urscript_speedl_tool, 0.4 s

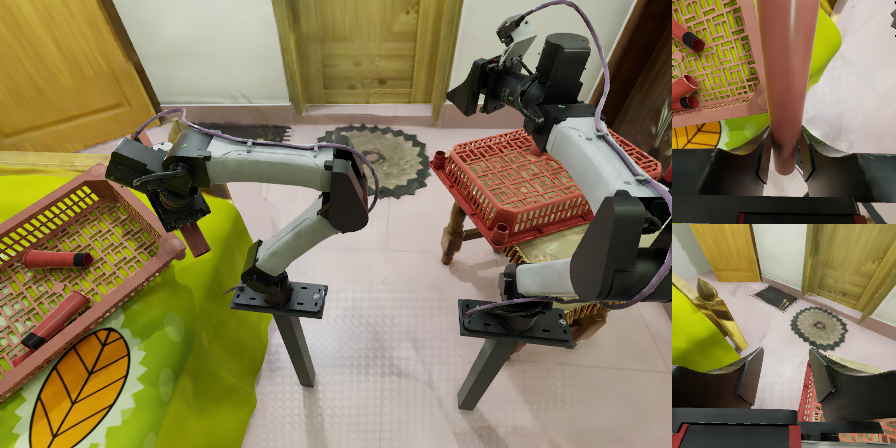R 235 375 704, -54 5 84, 84 3 54, 64. L -350 522 516, -47 70 54, 80 7 60, 35. Camera 720, -5 73 68, 100 7 0

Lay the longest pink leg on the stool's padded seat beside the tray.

speedl(in_tool([0.033, -0.098, 0.097, 0.54, -0.01, -0.01]), a=5) # right
rq_move(65) # right
speedl(in_tool([0.022, 0.140, -0.019, -0.45, 0.37, 0.14]), a=5) # left
rq_move(255) # left
